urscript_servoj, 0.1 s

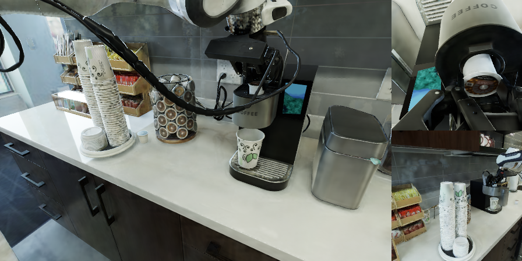R joints -19 30 -10 -66 15 122 -25, 745 -330 314, 45 -6 -89, 14 99 0, 45. Camera 178 -533 478, 70 53 -47, 59 -81 -3
servoj([-0.3400, 0.5157, -0.1671, -1.1582, 0.2688, 2.1211, -0.4337])
rq_move(126)

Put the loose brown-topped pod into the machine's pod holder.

servoj([-0.3348, 0.4792, -0.1615, -1.2413, 0.2779, 2.1867, -0.4500])
rq_move(156)
